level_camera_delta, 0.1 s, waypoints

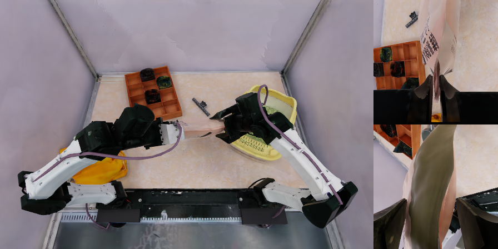R 95 701 397, -42 77 49, 33 63 -70, 68. L -97 624 331, 62 64 46, 16 48 -86, 6. Camera 970, -3 87 50, 100 3 0

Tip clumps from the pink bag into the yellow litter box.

R560420500515511509459 L560480530509523503494
